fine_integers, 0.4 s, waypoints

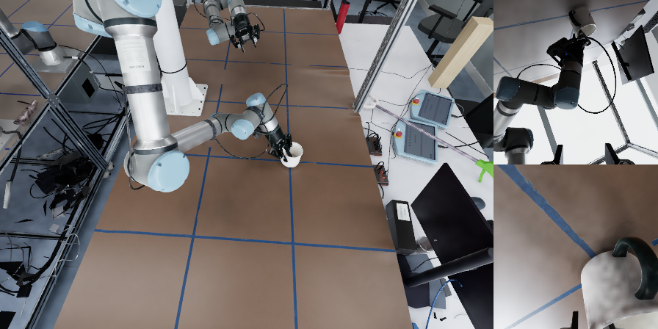R 572 -437 74, 52 -27 -81, 62 78 13, 31. L 373 -99 397, 26 -95 -16, 92 19 35, 50. Camera 417 -1131 1001, -2 57 -82, 100 6 1
57237,-43742,7399,8786,23633,-1066,3063,37258,-9938,39679,13186,12036,-6865,5003

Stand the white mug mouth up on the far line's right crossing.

55934,-43133,9404,8789,23633,-1082,4620,37266,-9944,39675,13185,12040,-6866,4975
